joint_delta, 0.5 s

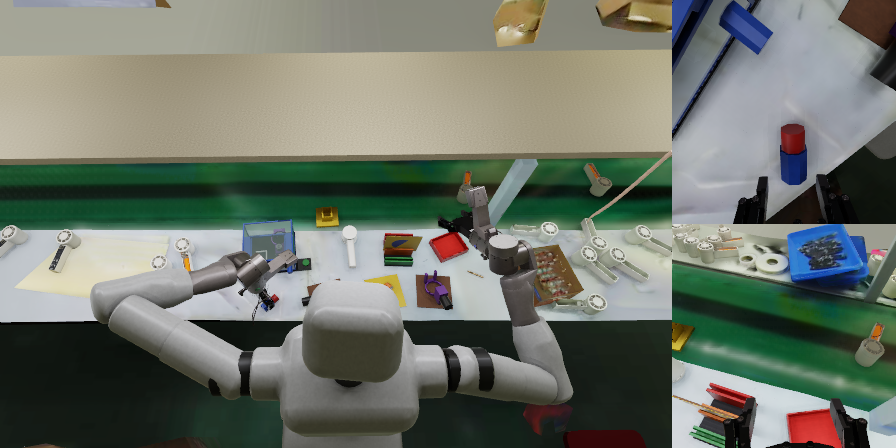R joints -6 58 21 -123 65 61 -3, 473 -338 263, 79 21 -57, 27 -96 1, 70. L joints -109 62 134 -124 -110 59 25, 288 255 54, 1 0 -100, -71 -70 0, 46. Camera -139 25 1234, 52 -1 -85, -1 -100 0

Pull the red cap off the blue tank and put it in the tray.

L551483495518523471502501
